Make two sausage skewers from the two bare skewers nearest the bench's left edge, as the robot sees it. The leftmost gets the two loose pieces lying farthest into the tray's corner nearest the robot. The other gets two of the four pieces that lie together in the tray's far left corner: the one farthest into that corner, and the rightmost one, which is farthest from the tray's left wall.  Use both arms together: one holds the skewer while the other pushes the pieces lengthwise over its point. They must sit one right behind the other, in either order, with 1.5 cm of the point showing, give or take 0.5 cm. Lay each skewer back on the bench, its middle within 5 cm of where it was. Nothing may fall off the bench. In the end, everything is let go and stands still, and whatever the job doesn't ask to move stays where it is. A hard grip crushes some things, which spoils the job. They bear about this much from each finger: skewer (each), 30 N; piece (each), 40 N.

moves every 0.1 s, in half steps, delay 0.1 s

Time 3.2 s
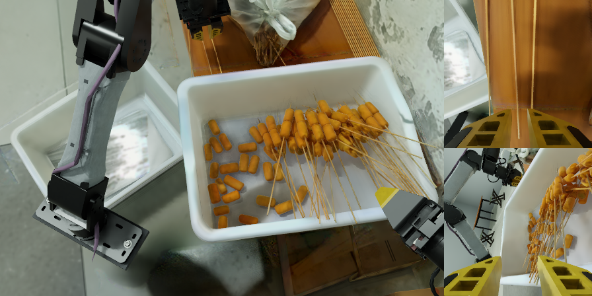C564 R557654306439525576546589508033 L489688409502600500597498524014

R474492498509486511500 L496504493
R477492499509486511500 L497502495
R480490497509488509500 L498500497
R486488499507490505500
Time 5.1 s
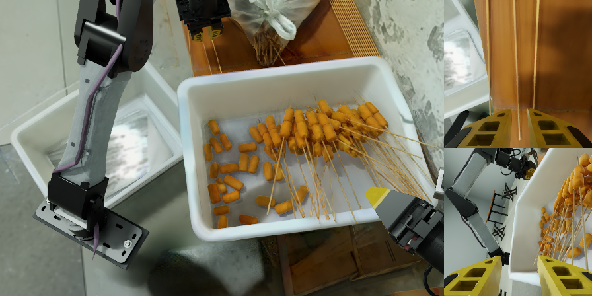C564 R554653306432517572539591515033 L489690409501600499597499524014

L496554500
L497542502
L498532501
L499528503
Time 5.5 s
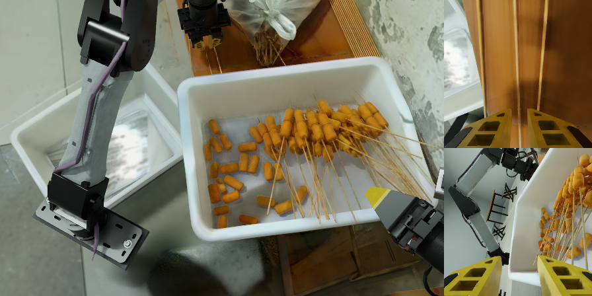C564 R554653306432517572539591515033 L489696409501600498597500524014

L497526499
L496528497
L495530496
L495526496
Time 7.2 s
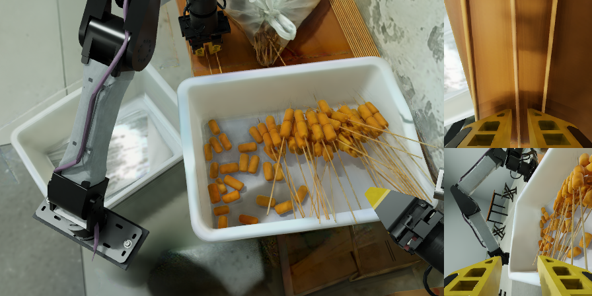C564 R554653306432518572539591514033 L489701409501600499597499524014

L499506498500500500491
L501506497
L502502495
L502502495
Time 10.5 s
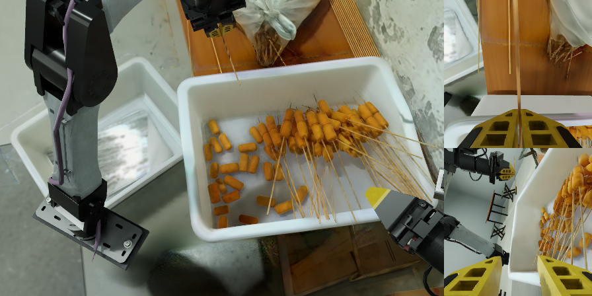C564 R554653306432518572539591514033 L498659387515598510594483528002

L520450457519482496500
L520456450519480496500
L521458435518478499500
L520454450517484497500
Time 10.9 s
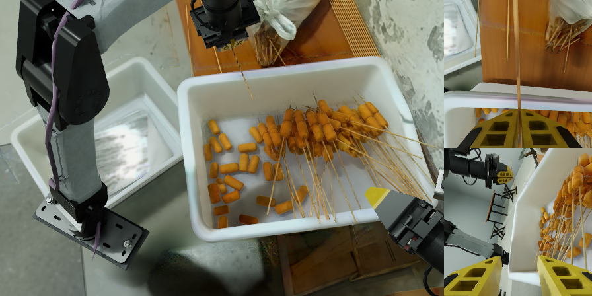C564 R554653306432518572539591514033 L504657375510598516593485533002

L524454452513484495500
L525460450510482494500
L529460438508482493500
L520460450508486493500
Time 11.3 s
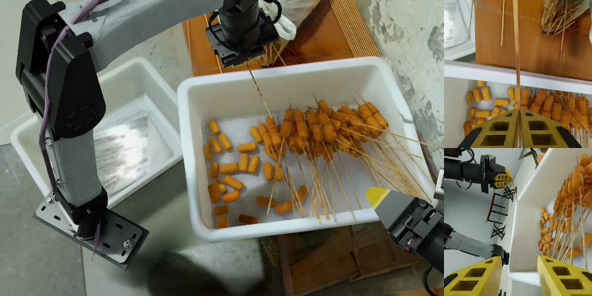C564 R554653306432518572539591514033 L510656368510598520592484536002

L526460451503486489500
L532460455499486487500
L544460448497486486500
L538460458499490487500
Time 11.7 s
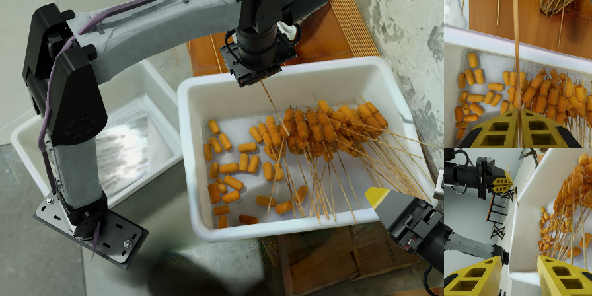C564 R554653306432518572539591514033 L515655359510598519590483539002

L545470454494492485500
L551480451488492486500
L562482443485492485500
L549480457488494486500
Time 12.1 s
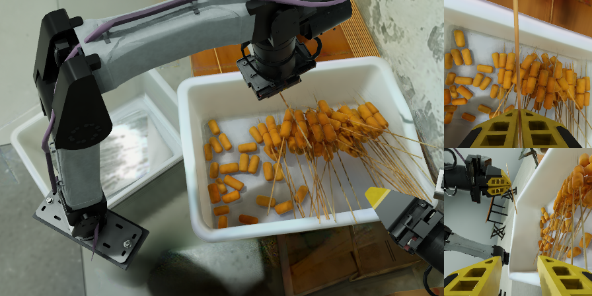C564 R554653306432518572539591514033 L525654351515597516588479542002

L548480446488494486500
L549478443488494486500
L556478439488492486500
L559480428489494488500
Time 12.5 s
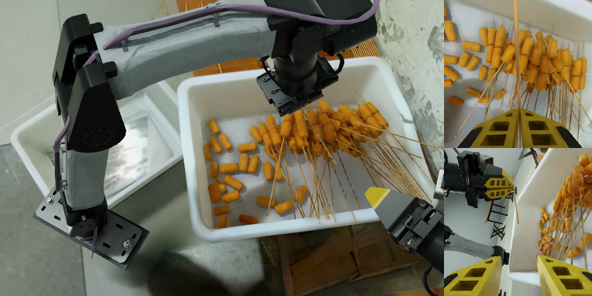C564 R554653306432518572539591514033 L531654344519597512588478543002

L553482422491494491500
L543482433493494492500
L534482438494494494500
L527482446497492495500
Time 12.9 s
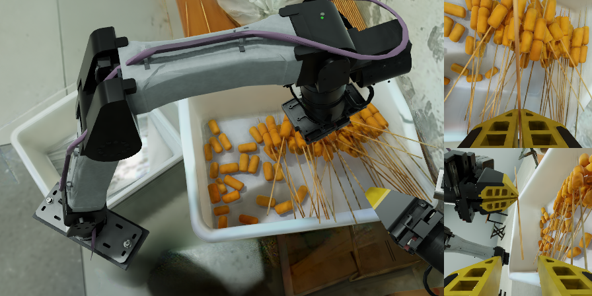C564 R554653306432518572539591514033 L540654332521597509587477543002

L524480452497492495500
L516480468498492497500
L513478474500494496500
L510478481501494497500
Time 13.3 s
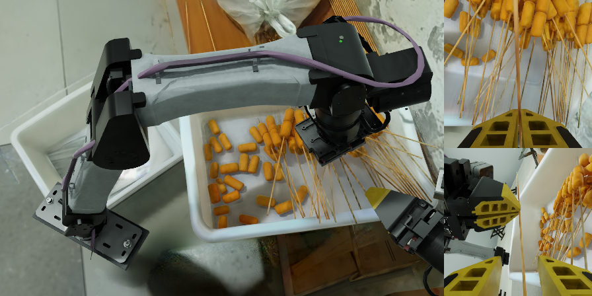C564 R554653306432518572539591514033 L544654324522597507587477544002

L509480483
L509480483
L507480484
L503480489
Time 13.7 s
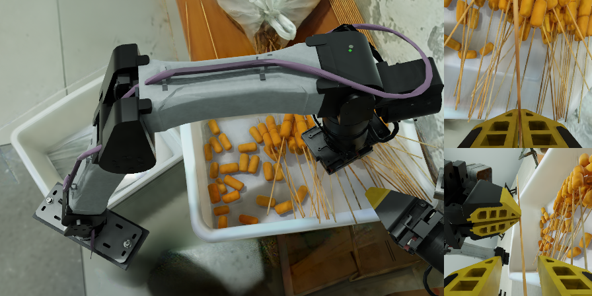C564 R554653306432518572539591514033 L546654321522597507586477545002

L504480491
L504480491
L504480491
L502480495
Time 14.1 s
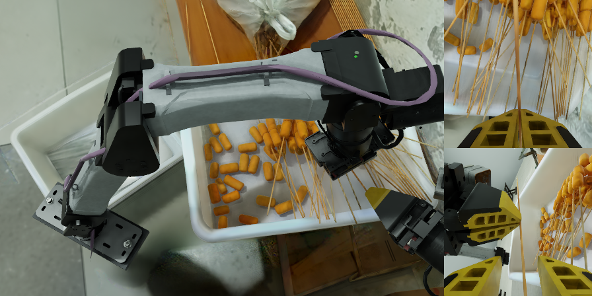C564 R554653306432518572539591514033 L547654319522597507586477546002

L499480498
L499480503
L499480503
L499484503
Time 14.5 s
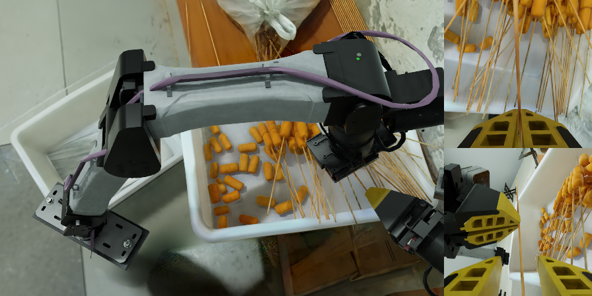C564 R554653306432518572539591514033 L547653319522597508586477546002

L498492501
L498494501
L499496498
L500496500
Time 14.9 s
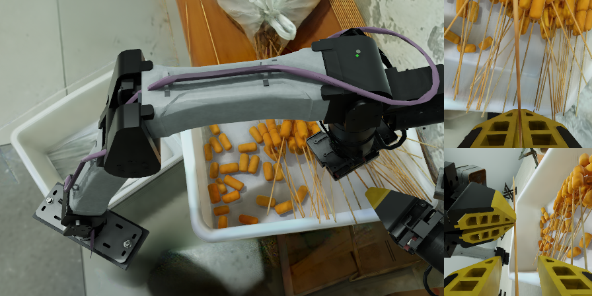C564 R554653306432518572539591514033 L547652319522597508585477547002

hold
hold
R498498501500500500473
R497496499500500500473
R497496499500500500487
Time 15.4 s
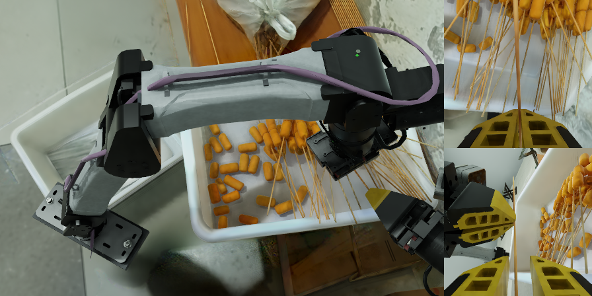C564 R553653306432518572539591515010 L547652319522597508585477547002

hold
hold
hold
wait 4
L499498498500500500520
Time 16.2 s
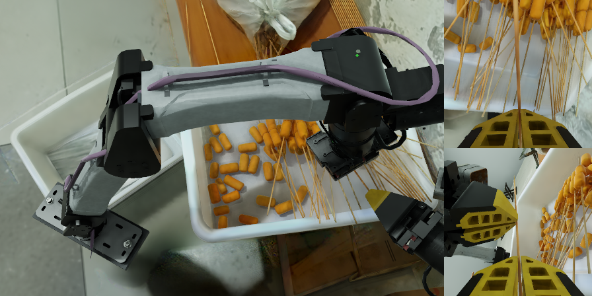C564 R553653306432517572539591515002 L547652319522597508585477547002

L499498498500500500520
L499498498500500500512
R501496502
R501494502
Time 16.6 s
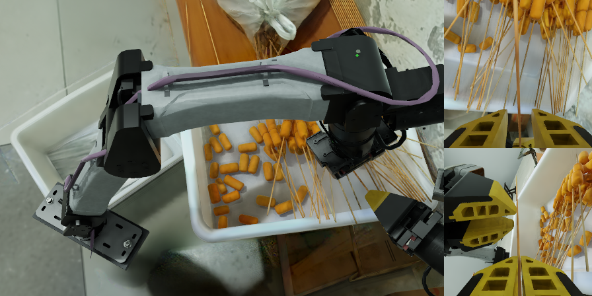C564 R553653306433518572539591513002 L547652319522597508585477547022

R501494502
R501496502 L497486499
L495474498
L484462493503510501500
L472460486505518504500
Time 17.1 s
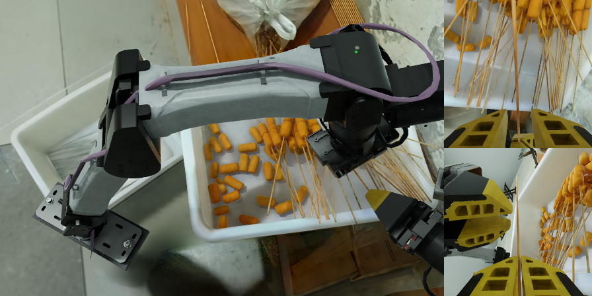C564 R553653306433518572539591514002 L547648319524597508585474546022

L455472481510532510500
L444474478515544510500
L441476485517552509500
L441484492518554508500
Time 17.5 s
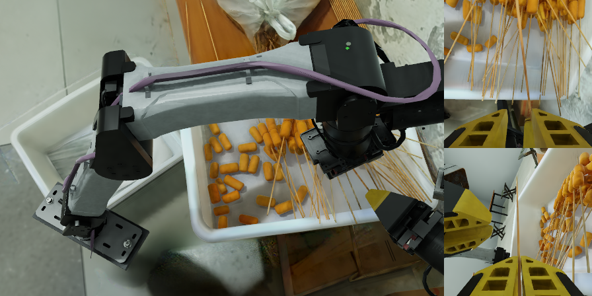C564 R553653306433518572539591514002 L541644314523597508592475530022

L450498512518556513500
L457510529519556514500
L462516539519558517500
L460518547520558519500
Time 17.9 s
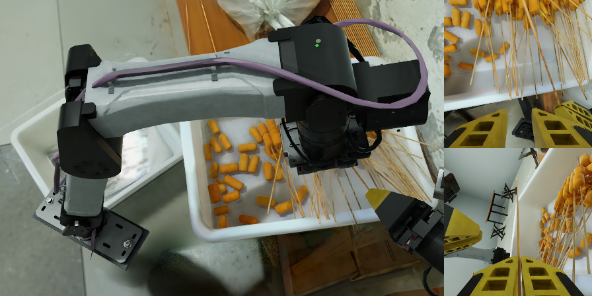C564 R553653306433518572539591514002 L534643315521597509597478506022

R504500500 L462514551519558517500
R510500501500502500500 L459512550517560518500
R523500503500508500500 L461512549517560518500
R533498507500514500500 L459512550517560518500
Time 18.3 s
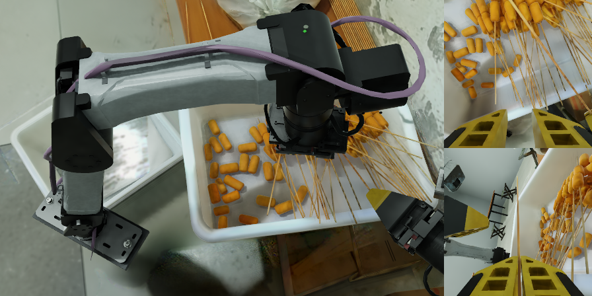C564 R554653307433518573539591514002 L529645323516598511596487476022

R542498509500516500500 L458514548516560521500
R543498508500516500500 L458512548515560519500
R535498506500514500500 L458512548513560520500
R523498503500510500500 L458512548513560520500
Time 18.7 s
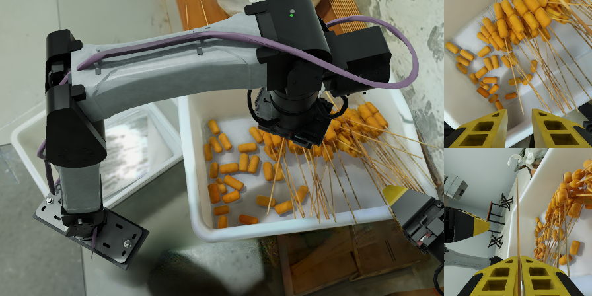C564 R561653308440518578540591510002 L524647329512598513589496454022

R510498501 L458512548513562523500
R505498502 L457514547513562523500
R504498500 L457514547511562524500
R504498500 L456514548509560525500
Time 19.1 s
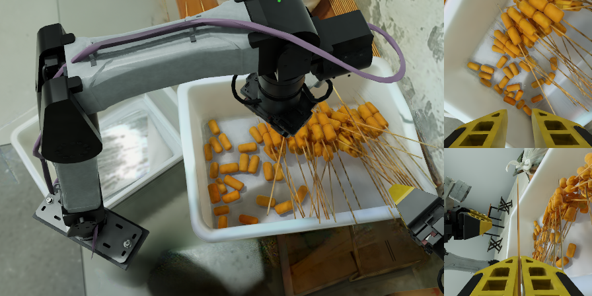C564 R562653308442518579540591509002 L518649336506599516570507429022

R504498500 L457510547508560523500
L455512546507560526500
L454512544507560526500
L455512543506560527500
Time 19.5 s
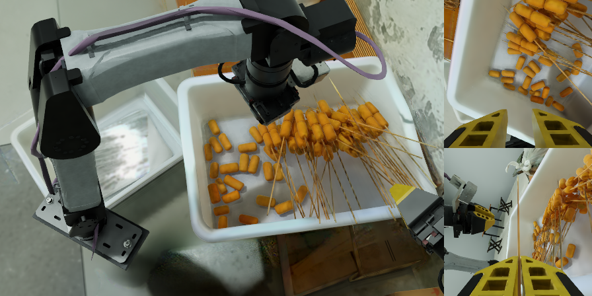C564 R563653308442518580540591509002 L513650343501598518551515415022

L455514543503560526500
L457514542501560527500
L460522536498558529500
L463530528495556532500
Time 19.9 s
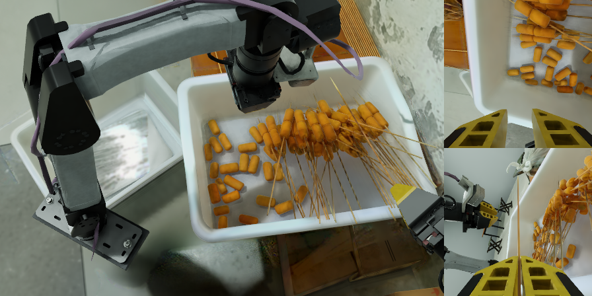C564 R563653308442517580541591510002 L508651349495598520525520405022

L466540521490554535500
L467550518487554539500
L470560519485554538500
L469566518485554538500
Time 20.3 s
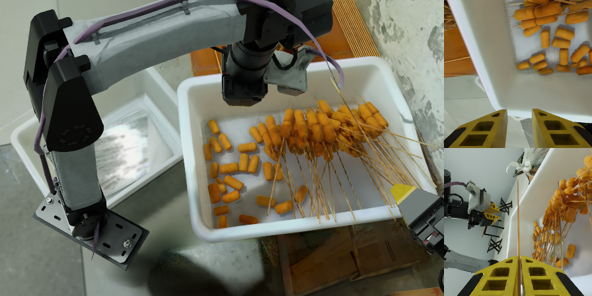C564 R563653308442518580541591509002 L504654353488597520498520402022

L467566518485554536500
L470564521485554531500
L476566523486556528500
L479566523485556527500
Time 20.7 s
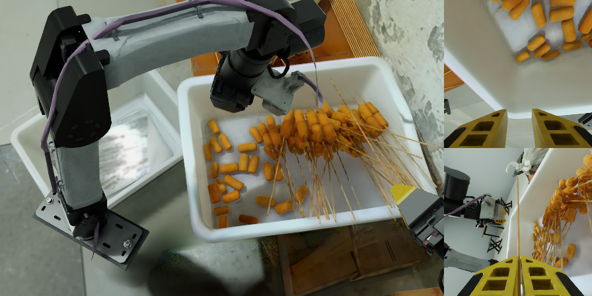C564 R563653308442518580540591509002 L500661355478596518471512405022

L485570518485556527500
L489568513484554525500
L493556508487542521500
L497550506487536518500
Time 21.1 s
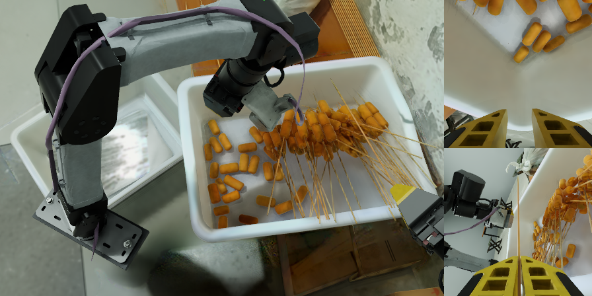C564 R563653308442518580540591509002 L498669357473594519447502415022

L496546505488530516500
L494546501488528516500
L492546498488524516500
L492540498490520515500
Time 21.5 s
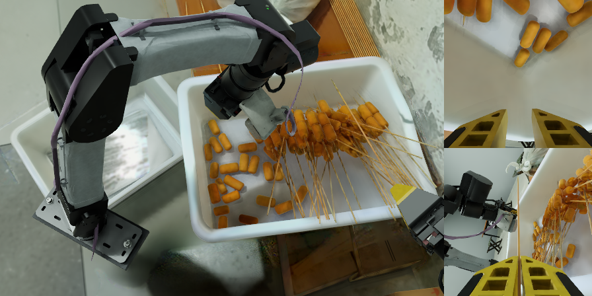C564 R563653308442518580540591509002 L498673358472594521435497424022

L492538498490520515500
L491540496490520515500
L491540496488520516500
L490536494490514515500
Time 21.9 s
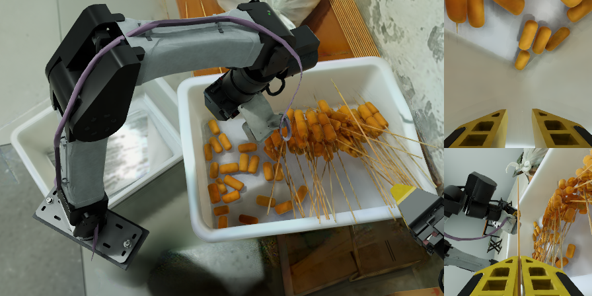C564 R563653308442518580540591509002 L498676359470593521429493430022

L491530496491510512500
L490524494492506511500
L487524493494504510500
L487522493494502510500
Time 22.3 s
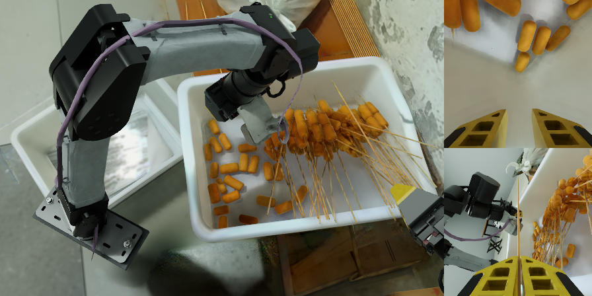C564 R563653308442518580540591509002 L498677359470593521427492432022

L489524492494502510500
L492520493493502508500
L493512495496502505500
L495504496
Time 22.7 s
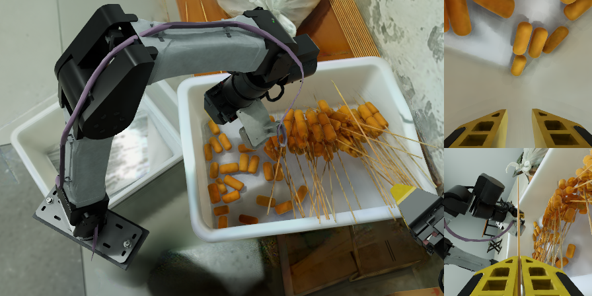C564 R563653308442518580540591509002 L497680358466592520427487433022

hold
hold
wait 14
L498502501498504501500
L498508501497508502500
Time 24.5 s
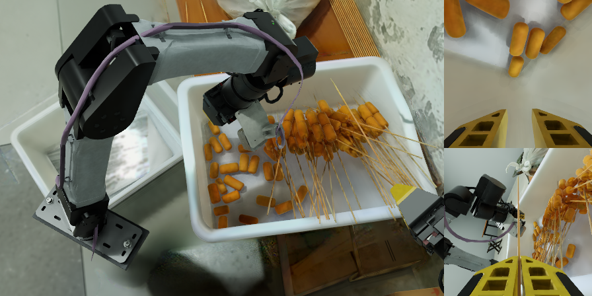C564 R563653308442518580540591509002 L497680358466592519426487434022

L497522502491520505500
L494534501490530506500
L494542501486538508500
L497546502484544509500
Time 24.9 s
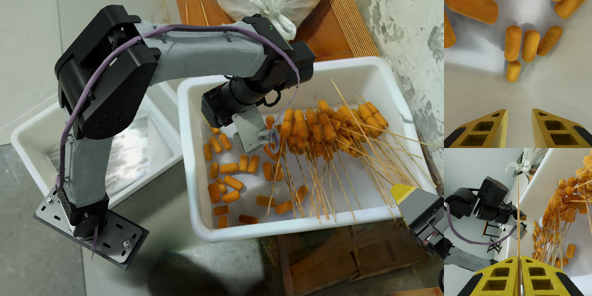C564 R563653308442518580540591509002 L495684357465592519420481444022

L501546506486544508500
L500550509486544508500
L499540507490532506500
L499540507491522505500
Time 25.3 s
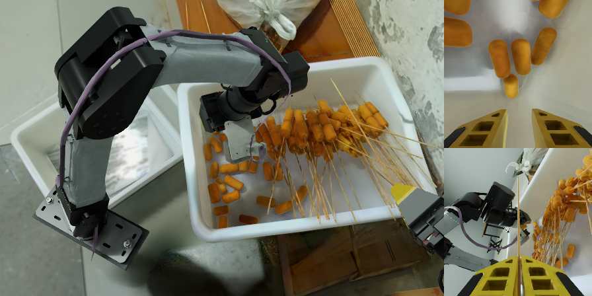C564 R563653308442518580540591509002 L495689357467592520410476462022

L499540507494514506500
L498540505494510506500
L496540505495506507500
L495540503495502507500
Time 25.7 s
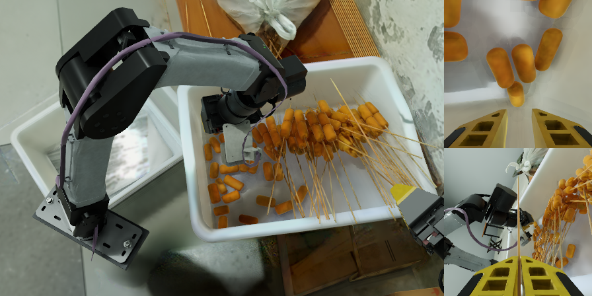C564 R563653308442518580540591509002 L496692357469593521408477468022

L494540501497500506500
L492540502497500506500
L492538502497500506500
L494536501497500506500
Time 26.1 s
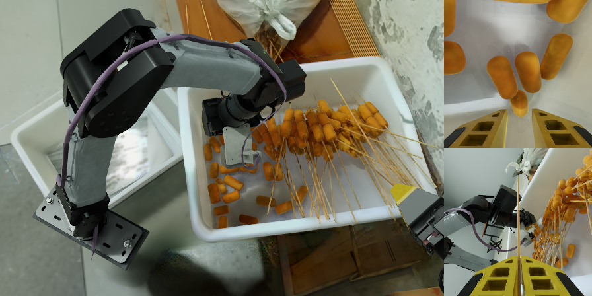C564 R563653308442518580540591509002 L496695357469593521408476469022

L492530502497500506500
L491526500495500507500
L491522500495500507500
L491522500495500507500
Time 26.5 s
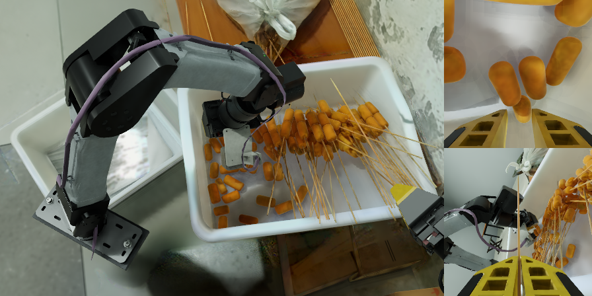C564 R563653308442518580540591509002 L496696358470593521408477469022

L491520500495498507500
L491520500495498507500
L492516502497498506500
L497508502
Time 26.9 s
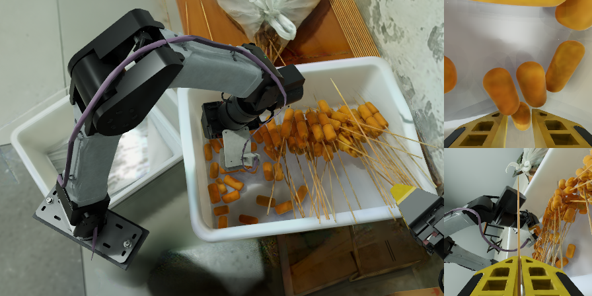C564 R563653308442518580540591509002 L495698358467592520409474469022

hold
hold
hold
L503498501500500500495
L503498501500500500495
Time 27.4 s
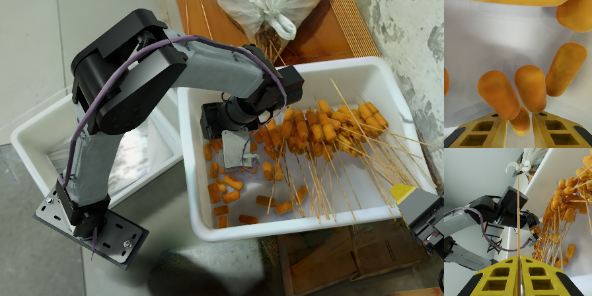C564 R563653308442518580540591509002 L494699358466592519409473469020

L503498501500500500491
L503498501500500500492
L500498500500500500493
L499498498500500500495
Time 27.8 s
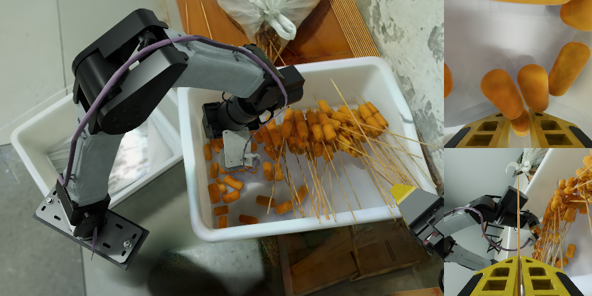C564 R563653308442518580540591509002 L495699358466592519409473469016

L499498498500500500495
L497498499500500500506
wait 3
L499492498
L501486497
L504462495
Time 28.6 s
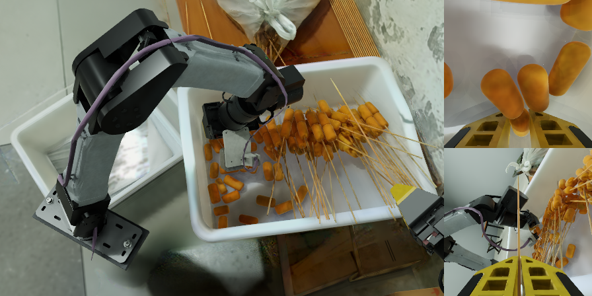C564 R563653308442518580540591509002 L495699358466592519409473469016

L511440496
L519414494503500494500
L523398492504498491500
L517402489504498491500
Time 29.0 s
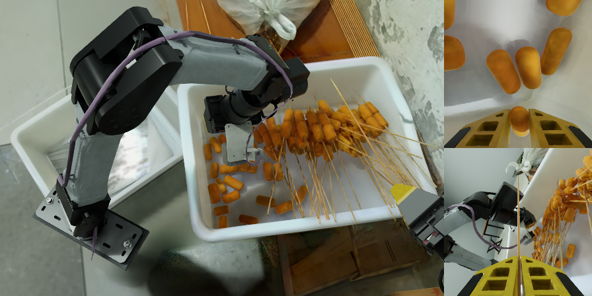C564 R563653308442518580540591509002 L497690358467592520409474469016

R496500500500498500500 L518404488507496487500
R492500498500496500500 L517406486509494483500
R490500499 L520414487510492481500
R479500496500490500500 L531410494514490472500
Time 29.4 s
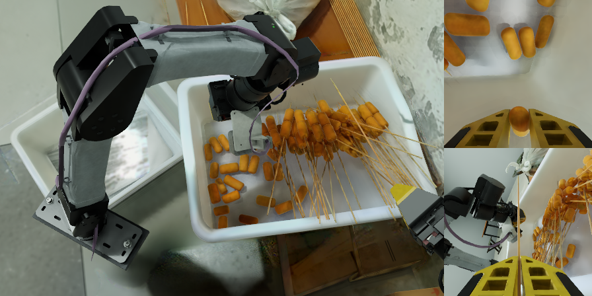C564 R563653308442518580540591509002 L500679358471593522408479468016

R468500492500486500500 L537408500515488464500
R466500492500486500500 L533422502514488467500
R461500492500484500500 L542422509514488460500
R458500491500482500500 L550424516515488457500
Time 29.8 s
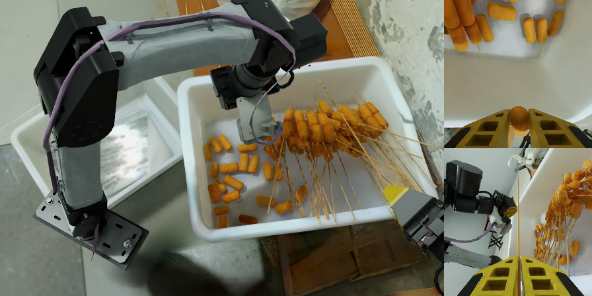C564 R559653307438518577540591511002 L504666359484595528408496462016

R466500492500486500500 L547436515513490461500
R474500494500490500500 L561442519513490458500
R481500495500492500500 L564450517513490458500
R484500495500492500500 L570454518513490458500
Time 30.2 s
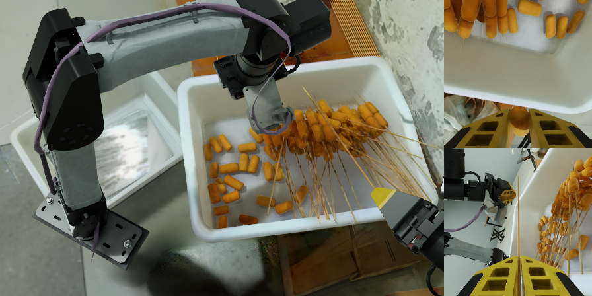C564 R555653307434518573539591513002 L509660360494595531409508459016

R489500497 L556460515512492464500
R490500499 L555466513511492466500
R492500498 L551472510510494469500
R492500498 L553472509509494470500
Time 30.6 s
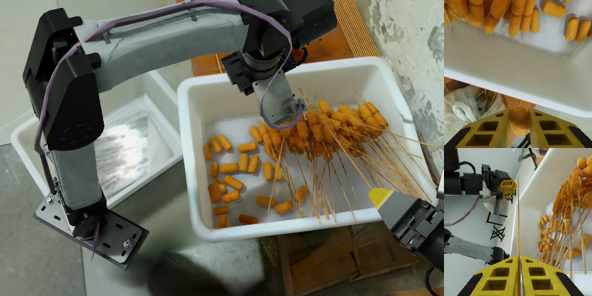C564 R554653306433518573539591514002 L514658362502594534412518457016

R492500498 L552472508509496470500
R492500498 L550474507508496473500
R495500498 L545474507507496476500
L545476507507496476500
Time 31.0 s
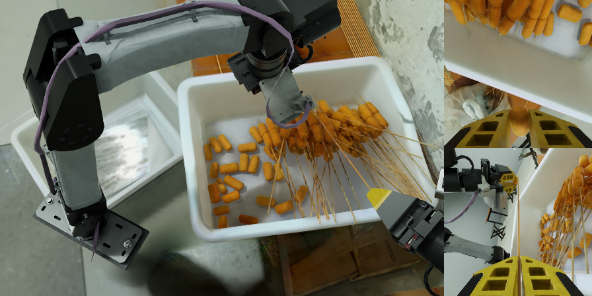C564 R554653306433518572539591514002 L517658363508593536414524456016

L545478507507496476500
L545478507507496476500
L541480504506496478500
L535482506505498481500
